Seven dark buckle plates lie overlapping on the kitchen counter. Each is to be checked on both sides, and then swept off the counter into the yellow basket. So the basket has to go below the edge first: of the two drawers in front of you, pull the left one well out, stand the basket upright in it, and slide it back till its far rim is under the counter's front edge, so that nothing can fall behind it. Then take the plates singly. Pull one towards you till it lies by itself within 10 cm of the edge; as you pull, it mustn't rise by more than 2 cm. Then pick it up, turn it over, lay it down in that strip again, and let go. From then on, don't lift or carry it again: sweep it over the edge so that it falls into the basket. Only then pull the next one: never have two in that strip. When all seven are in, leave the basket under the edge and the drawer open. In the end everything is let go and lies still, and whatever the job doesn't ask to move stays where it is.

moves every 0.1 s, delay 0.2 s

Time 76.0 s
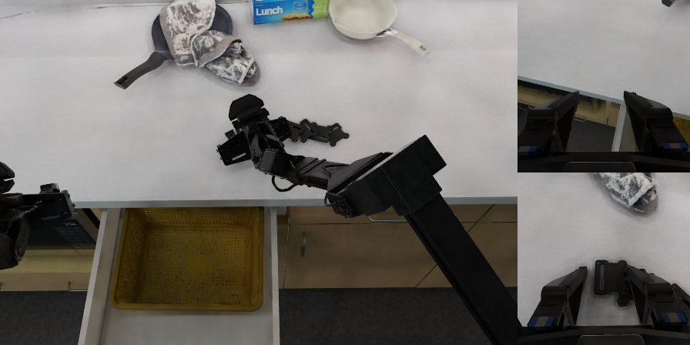C560 R486709400473555579591488539052 L397683348481559578597499524058

R507502500499501499493
R507502500498501499493
R505493504
R502485508
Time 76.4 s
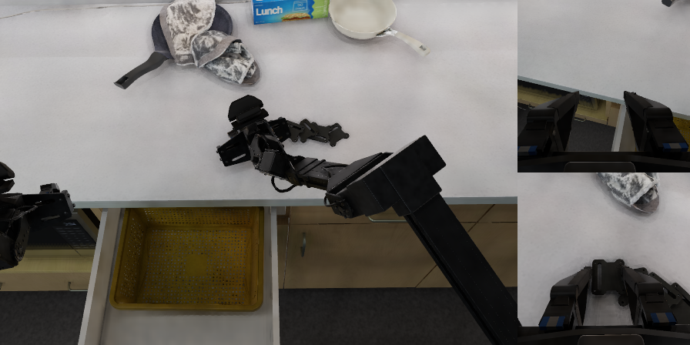C560 R486709399473556579591487540039 L397683348481559578597499524058

R501486507
R500487505
R499487506502501502490
R498488505502501502490
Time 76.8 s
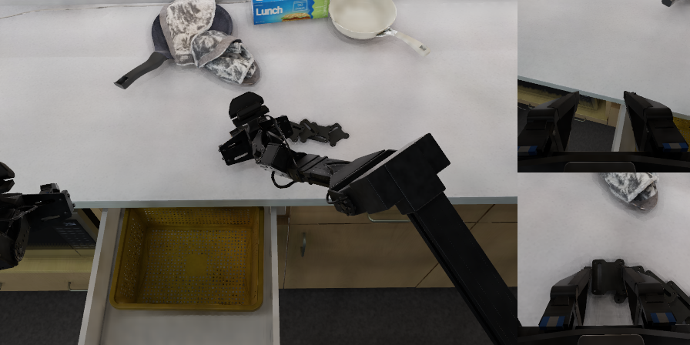C560 R487709399475559577590486540039 L397683348481559578597499524058

R498488506502501502504
R498487506502501502500
R498488505502501502490
R497489505
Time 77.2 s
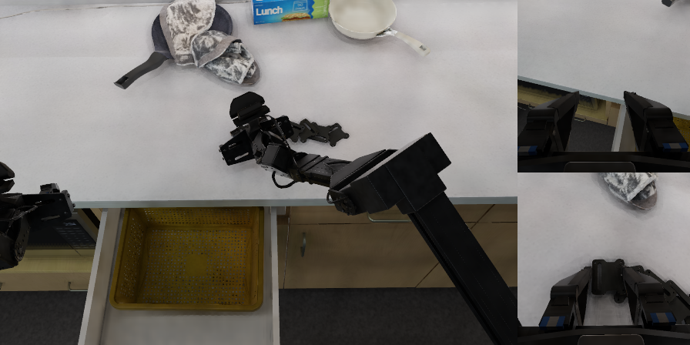C560 R487709399475559577591487540039 L397683348481559578597499524058

R497489505502500501504
R495490503
R495492502502499500490
R496495501
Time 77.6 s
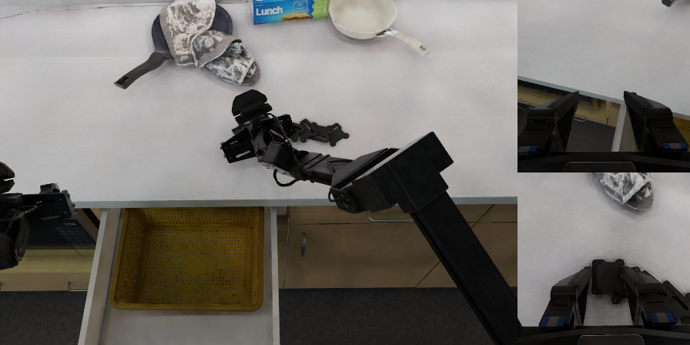C560 R488708400475558577591487539039 L397683348481559578597499524058

R497498500501499500504
R497498500
R498499500500500500490
R499498500
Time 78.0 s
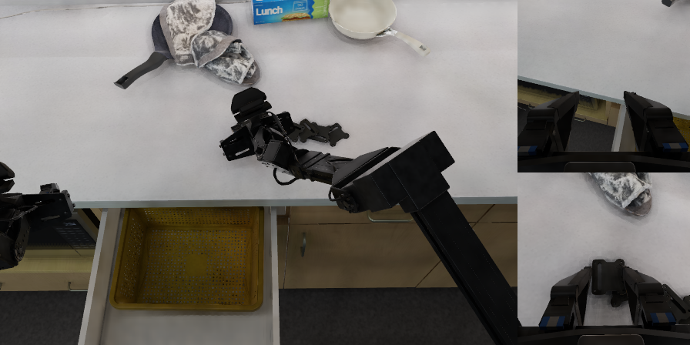C560 R488707400475557578591487539039 L397683348481559578597499524058

R498499500500500501504
R498499500
R499500500500500500490
hold
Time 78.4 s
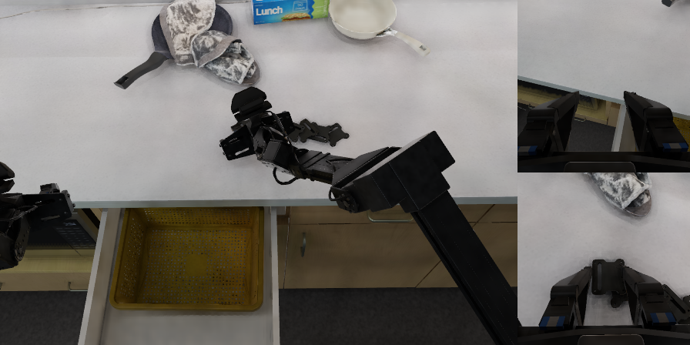C560 R488706400475557578591487539039 L397683348481559578597499524058

R499500500500500500504
hold
R499501499500500500490
hold
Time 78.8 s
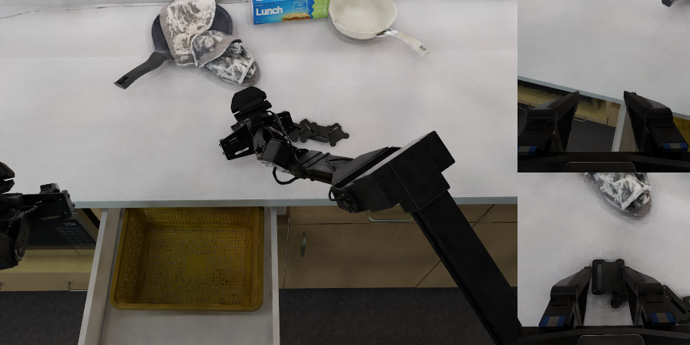C560 R488706400475557578591487539039 L397683348481559578597499524058

R500501499500500500504
hold
R501501500500500500490
hold
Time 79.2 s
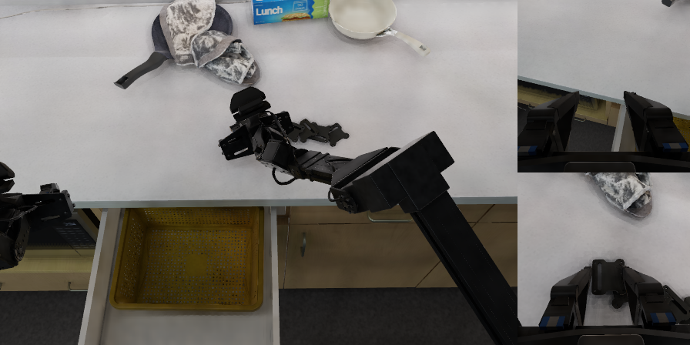C560 R487706400475557578591487539039 L397683348481559578597499524058

R500500494
R498500488
R494501474500499501490
R492501463499498502490
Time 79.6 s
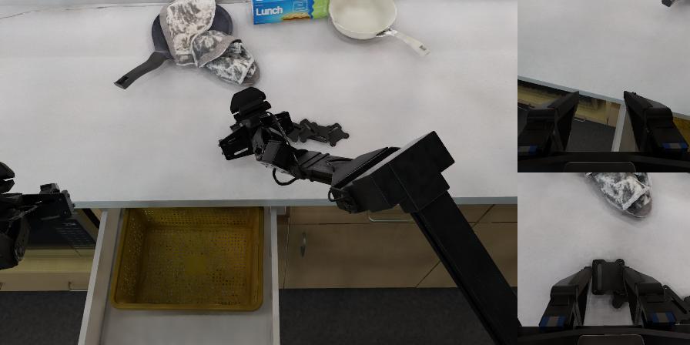C560 R487706400475557578591488539039 L397683348481559578597499524058

R492500469500497501490
R490501468500496501490
R490503464500497502490
R492504467500497502490
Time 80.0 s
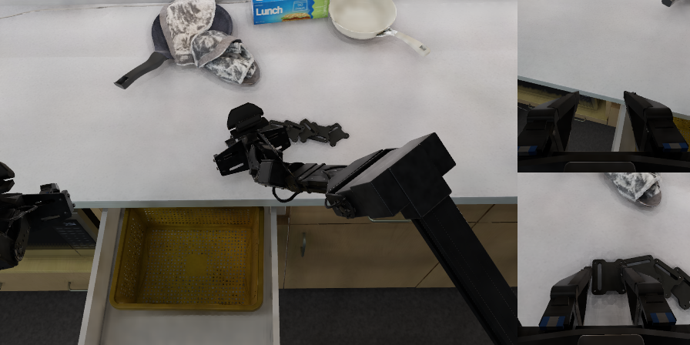C560 R485706391472556578591490539039 L397683348481559578597499524058

R488504465500496502490
R488504466499496503490
R489505468499497503490
R493505478
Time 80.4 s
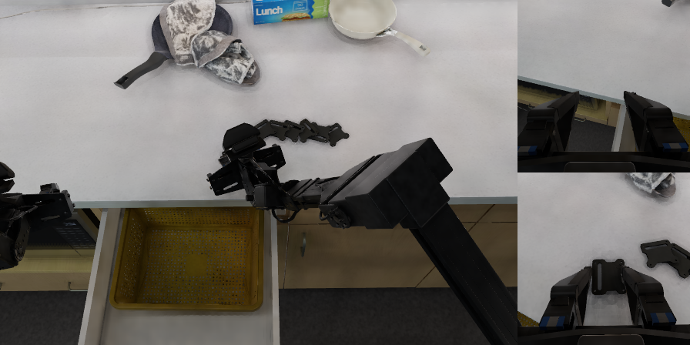C560 R480706379467554577590495542039 L397683348481559578597499524058

R495505481500498501490
R498505483
R498505484499499501490
R499508488
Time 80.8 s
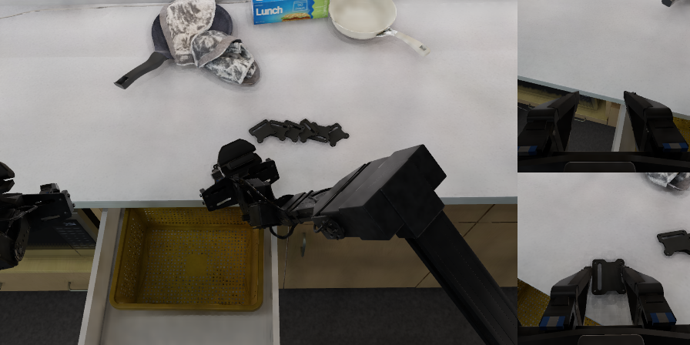C560 R477706372463553576590498544039 L397683348481559578597499524058

R500510493
R503512496500499499523
R505516496499500498523
R506518494499500498516
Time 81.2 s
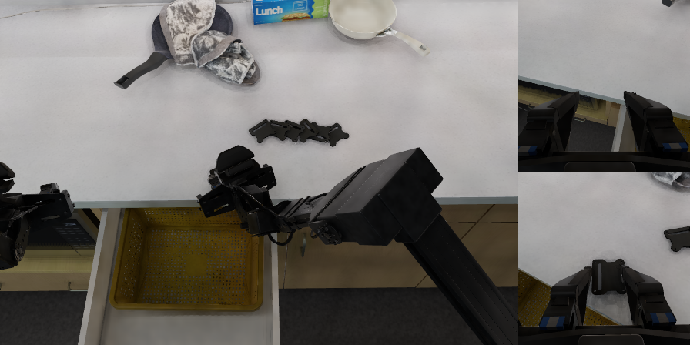C560 R475706370461552576589500545041 L397683348481559578597499524058

R507521492
R507521491
R507520492498500498500
R506518492498499497500
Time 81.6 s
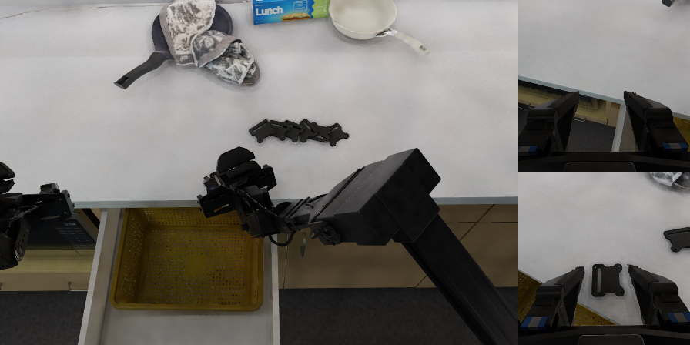C560 R475706370461551577589500545060 L397683348481559578597499524058

R507518492497499497500
R506518492497499497500
R507518492497500497500
R507517493497500498500
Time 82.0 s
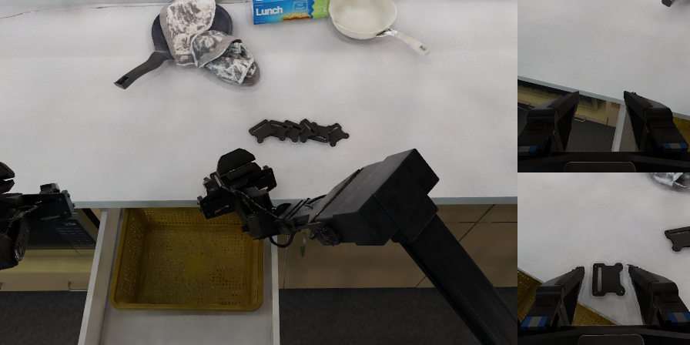C560 R475706370461551577589500545060 L397683348481559578597499524058

R506514494
R504509496
R504506497
R503504499
